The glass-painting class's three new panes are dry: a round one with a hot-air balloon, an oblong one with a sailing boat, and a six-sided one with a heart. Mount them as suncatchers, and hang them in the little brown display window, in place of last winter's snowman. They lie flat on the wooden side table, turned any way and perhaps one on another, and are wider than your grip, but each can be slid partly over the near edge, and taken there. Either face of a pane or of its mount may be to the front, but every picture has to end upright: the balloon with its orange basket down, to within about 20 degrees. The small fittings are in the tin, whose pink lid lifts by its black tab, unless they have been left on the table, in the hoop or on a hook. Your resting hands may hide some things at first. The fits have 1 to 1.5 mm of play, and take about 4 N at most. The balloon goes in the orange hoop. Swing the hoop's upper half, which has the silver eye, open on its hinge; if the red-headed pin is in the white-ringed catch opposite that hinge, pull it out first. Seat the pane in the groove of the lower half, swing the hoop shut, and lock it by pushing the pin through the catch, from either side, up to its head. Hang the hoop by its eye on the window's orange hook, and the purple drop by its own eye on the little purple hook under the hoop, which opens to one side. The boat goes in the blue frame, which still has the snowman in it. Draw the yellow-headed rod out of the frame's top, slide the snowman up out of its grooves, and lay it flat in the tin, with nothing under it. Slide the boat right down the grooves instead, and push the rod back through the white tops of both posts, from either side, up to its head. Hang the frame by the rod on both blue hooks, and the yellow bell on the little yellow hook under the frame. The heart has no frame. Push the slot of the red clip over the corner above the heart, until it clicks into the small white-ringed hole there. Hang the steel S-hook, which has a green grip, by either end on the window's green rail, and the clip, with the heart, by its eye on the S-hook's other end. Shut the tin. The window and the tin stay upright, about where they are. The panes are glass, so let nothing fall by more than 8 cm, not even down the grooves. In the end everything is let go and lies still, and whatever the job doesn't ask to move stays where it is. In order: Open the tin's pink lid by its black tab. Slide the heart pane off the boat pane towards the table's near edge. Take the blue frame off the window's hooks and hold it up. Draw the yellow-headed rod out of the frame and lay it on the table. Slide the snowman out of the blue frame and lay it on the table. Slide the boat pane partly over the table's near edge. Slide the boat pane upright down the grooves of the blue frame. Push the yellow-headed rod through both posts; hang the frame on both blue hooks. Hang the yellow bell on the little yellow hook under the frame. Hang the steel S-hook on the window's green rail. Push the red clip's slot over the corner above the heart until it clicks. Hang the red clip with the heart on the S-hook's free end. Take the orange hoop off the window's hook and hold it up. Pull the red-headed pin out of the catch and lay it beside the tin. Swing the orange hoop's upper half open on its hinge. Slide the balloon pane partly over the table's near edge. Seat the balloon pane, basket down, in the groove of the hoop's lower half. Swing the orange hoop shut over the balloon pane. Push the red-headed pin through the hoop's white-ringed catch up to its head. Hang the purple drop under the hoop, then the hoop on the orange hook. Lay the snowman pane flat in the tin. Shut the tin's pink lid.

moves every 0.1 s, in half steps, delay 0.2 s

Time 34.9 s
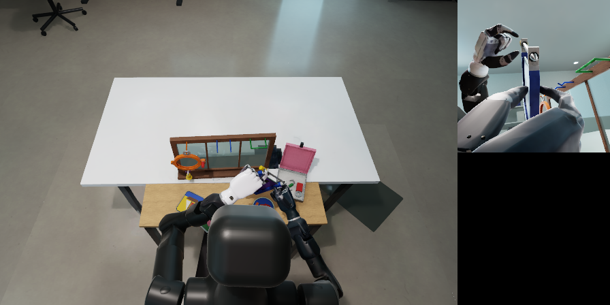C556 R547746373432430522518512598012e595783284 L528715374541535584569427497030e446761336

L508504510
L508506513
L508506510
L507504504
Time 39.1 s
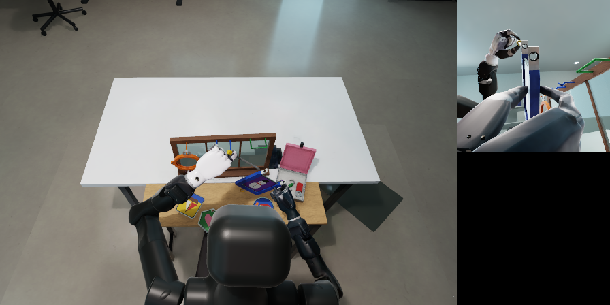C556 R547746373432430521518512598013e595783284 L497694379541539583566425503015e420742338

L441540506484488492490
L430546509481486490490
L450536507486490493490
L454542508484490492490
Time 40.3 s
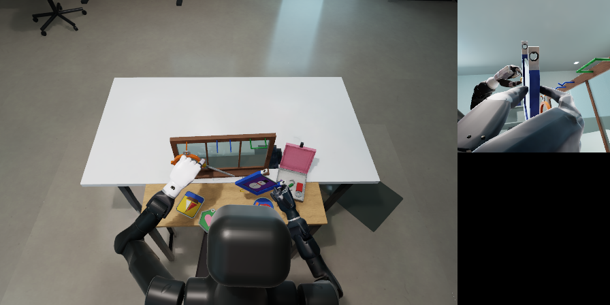C556 R547746373432430521518512598012e595783284 L472720381531561573547424544015e409760318

L481556504477486487490
L477564506474484485490
L483550503479488488490e544548481
L483554503479486488490e558554481
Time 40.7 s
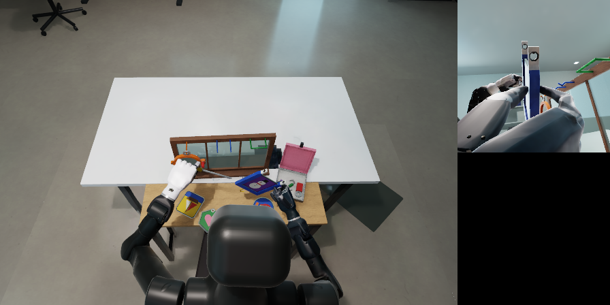C556 R547746373432430521518512598012e595783284 L468730382530570565535428560015e414767315

L484562506475482483490
L489550502480488487490
L489554502477486487490e545534482
L484564506472482484490e559538484
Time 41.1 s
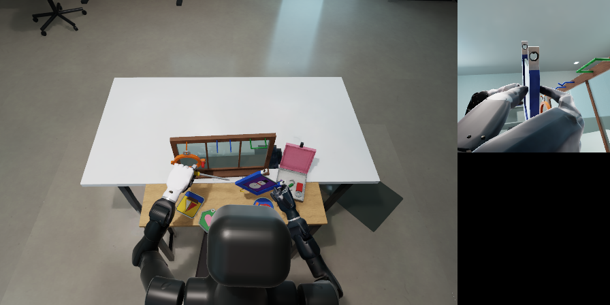C556 R547746373432430521518512598012e595783284 L466741382530576557524436573015e422775311

L493548503480488487490
L496552502480488487490
L491564506474482485490
L496552502479488488490e553524489
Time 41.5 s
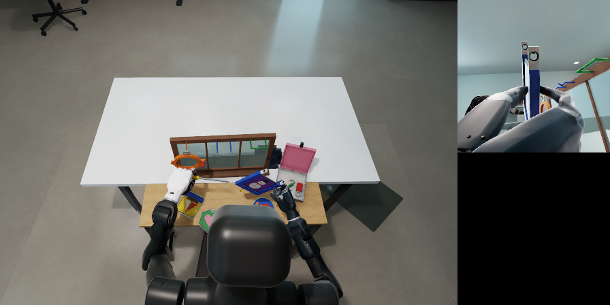C556 R547746373432430521518512598012e595783284 L464749382531581550512445582015e430780309

L502554501477488487490e563524492
L502564504472482484490
L505550503479488488490
L511550502480488487490
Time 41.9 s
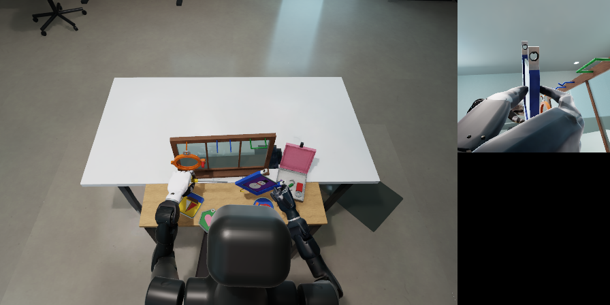C556 R547746373432430521518512598012e595783284 L463761383534586539499459591015e439784307

L514562504474484485490e579514493
L516552501477488487490e578512494
L533546500480490487490
L537552503478486486490
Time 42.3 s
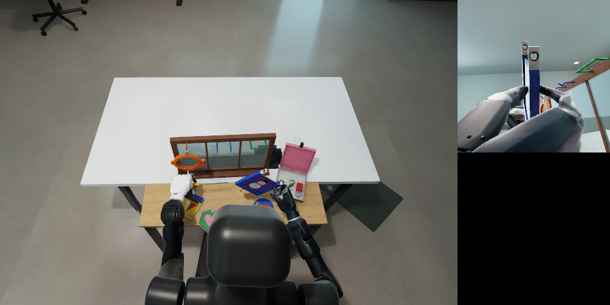C556 R547746373432430521518512598012e595783284 L466771383538588528489474596015e449786306

L539550502478488486490e584502493
L550548500481490490490e596496492
L558546503480490487490
L568548502479490484490
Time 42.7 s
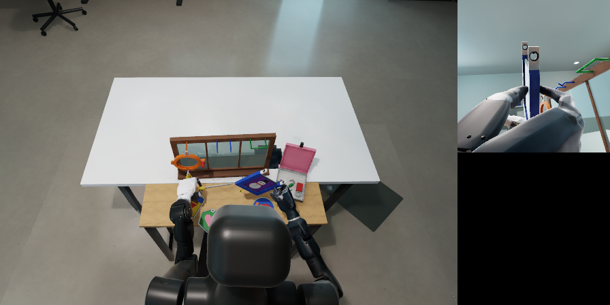C556 R547746373432430521518512598012e595783284 L471780384540589521478487597015e463787305

L545530504488492489490
L529534503493496496490e549496484
L515540503e538500479
L513546499495496497490
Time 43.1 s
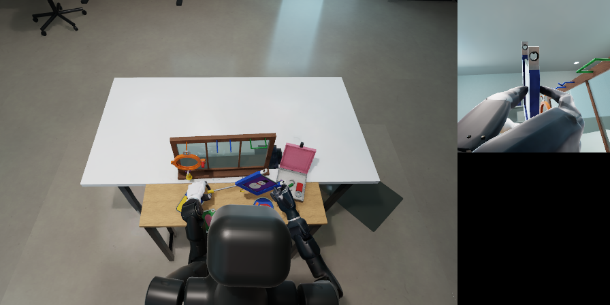C556 R547746373432430521518512598012e595783284 L480787384545588515473498596015e474786303

L509542497495496497490
L505536496
L502530497497498498490
L502522497
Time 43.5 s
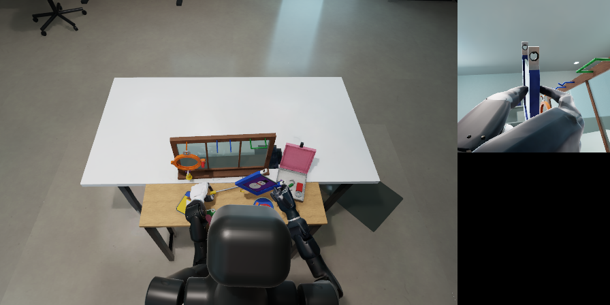C556 R547746373432430521518512598012e595783284 L482793385546588514472499596015e478786300

L499518497
L499518497
L498520499
L498522499
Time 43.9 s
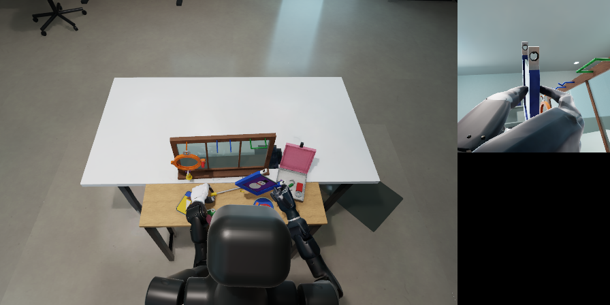C556 R547746373432430521518512598012e595783284 L483796385547587514471500596015e479786299

L498516499
L498510496
L498506499
L498504499
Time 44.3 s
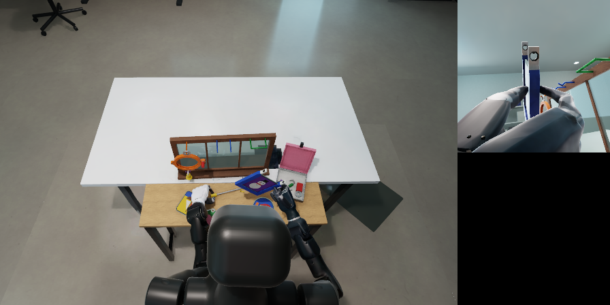C556 R547746373432430521518512598012e595783284 L483799385547587513471501596015e479787298

L498504499
L499504497
L498504499
L498504499
L498504499
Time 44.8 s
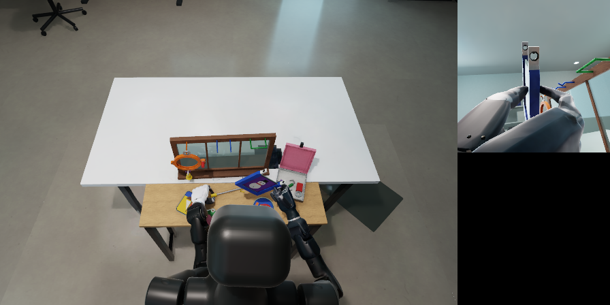C556 R547746373432430521518512598012e595783284 L483799385547587514471500596015e479787297

L498504499
L498504499
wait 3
L501502498497500501521
L501502498497500501521
L498502499499500502513
L500500500500500500505
hold
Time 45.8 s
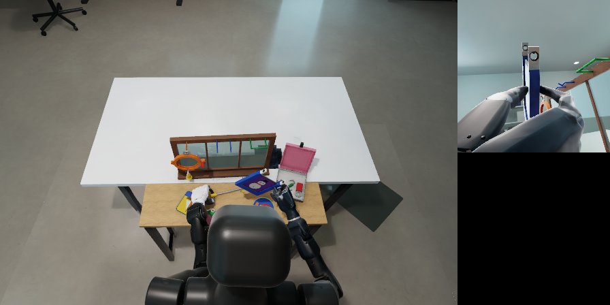C556 R547746373432430521518512598012e595783284 L483799384547587513471501596022e479787297

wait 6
R502500497503514492493
R506500494504528483493
R508500491502534482493
R509500489502534482493e468520469
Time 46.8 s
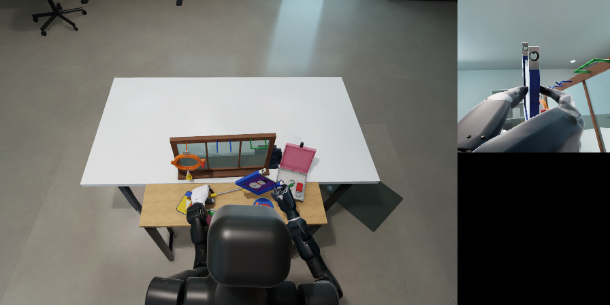C556 R547746373429434527528509596012e594783282 L483799384547587513471501596023e479787297

R507500490502528487493e466518472 L488472497502502501500
R503504492500522493493 L477444492503504502500
R500504493501520491493 L468422493508504503500
R501502496500512493493 L476434503512502503500
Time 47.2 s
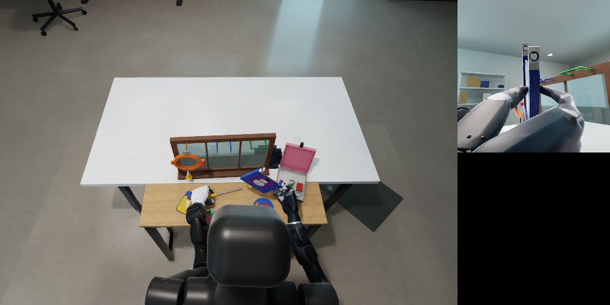C556 R549746372429442540548502588012e591786278 L482797382547588510473504596024e478787298

R502500494500516493493 L491432506521510509500
R506502494502526487493 L503424499526520512500
R503502495501520491493 L502432501522516510500
R502502494499520490493 L510436499524516511500
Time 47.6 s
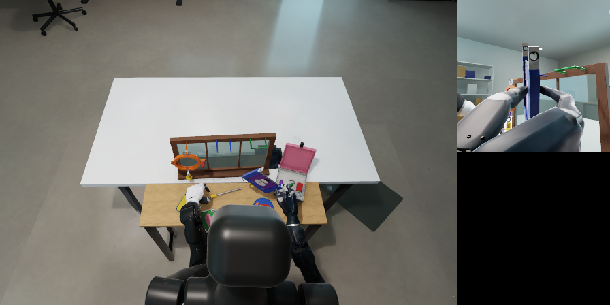C556 R550746371431448549560496580012e588787276 L478786381544588515479494598024e474787301

R504500493501528484493 L524432497529524514500
R506498492504532483493 L539426495535528516500e461504508
R506500492504534483493 L541430496535526516500e456504509
R504502493501532484493 L547436495535526516500
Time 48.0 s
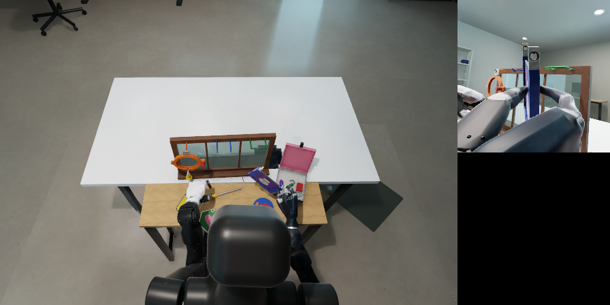C556 R551746370435454561573487567012e583789274 L482776381540589524494476597024e469787302

R506502492501532484493 L550438493535526516500
R506500492503534485493e452510490 L558440493532528517500
R504500493503534485493e451510491 L560440492533528515500e471494522
R503502495503532485493 L562438493535528516500e469492525
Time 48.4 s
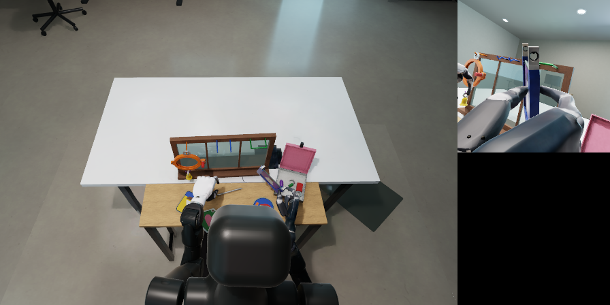C556 R553746369445461574584474548012e577790273 L490766380535587535513458590024e464787303

R505506496501532484493 L562440490535528516500
R505506496501534484493 L564440490535528516500
R506504494501534484493 L567440489535528516500
R503504495501532484493 L569442490533528515500
